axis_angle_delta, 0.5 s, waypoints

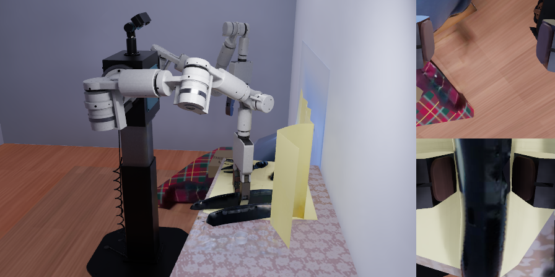R 493 -225 26, -2 0 -100, 27 -96 0, 48. L 443 432 218, -8 -4 -100, -64 -77 8, 102. Camera 523 -1774 866, -10 93 -34, 99 11 0

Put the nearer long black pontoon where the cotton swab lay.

right position: 0.5 2.2 6.7; rotation: 0.61 -0.76 -0.21 0.7; gripper: 4.7
left position: 0.0 0.0 0.0; rotation: -0.32 0.38 -0.87 0.1
